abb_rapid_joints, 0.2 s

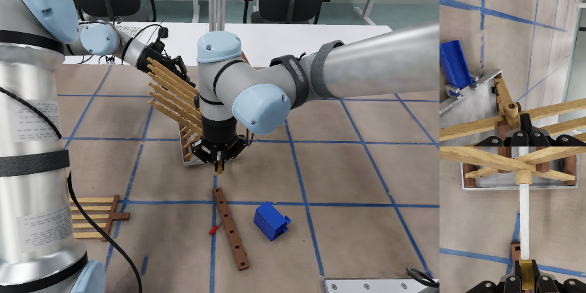R joints 121 -81 117 -127 -91 20, 353 -14 109, 1 -1 -100, 20 -98 1, 13. L joints -84 -129 -82 -83 32 19, 670 77 133, -13 -87 -48, 9 -49 87, 0. Camera -88 -10 630, 70 -1 -72, 0 -100 1
T_ROB_R: MoveAbsJ [121.0,-81.5,117.1,-126.5,-91.2,19.7], vmax, fine, tool0;
T_ROB_R: g_MoveTo 13.0;
T_ROB_L: MoveAbsJ [-84.2,-129.4,-82.1,-83.3,31.8,19.1], vmax, fine, tool0;
T_ROB_L: g_MoveTo 0.1;

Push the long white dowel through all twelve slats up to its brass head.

T_ROB_R: MoveAbsJ [124.6,-79.1,114.0,-123.2,-97.5,23.4], vmax, fine, tool0;
T_ROB_R: g_MoveTo 0.0;
T_ROB_L: g_MoveTo 0.0;
